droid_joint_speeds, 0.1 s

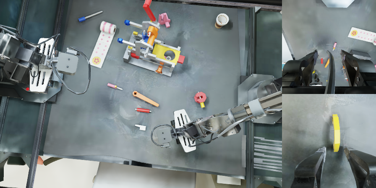R joints 27 10 31 -7 32 14, -168 -117 19, -7 26 -96, 94 33 2, 33. L joints -14 -40 30 3 87 -14, -35 286 250, -1 -22 -98, 100 0 -1, 48. Camera -196 22 919, 19 1 -98, 9 -100 1

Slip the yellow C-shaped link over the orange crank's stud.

[0.00, 0.05, 0.03, -0.02, -0.08, 0.03, 0.44, 0.00, 0.00, 0.00, 0.00, 0.00, 0.00, 0.18]
